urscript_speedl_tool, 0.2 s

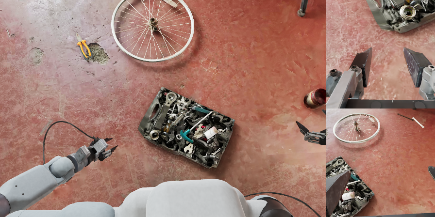R 502 913 202, -32 58 75, 92 -1 39, 101. L -228 1254 149, 52 74 43, 63 1 -78, 42. Camera 1452, 0 97 24, 100 0 0

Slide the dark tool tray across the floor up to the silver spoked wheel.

speedl(in_tool([0.000, 0.000, 0.000, 0.00, 0.00, 0.00]), a=5) # right
rq_move(0) # right
speedl(in_tool([-0.066, 0.045, -0.128, -0.05, -0.03, 0.04]), a=5) # left
rq_move(150) # left
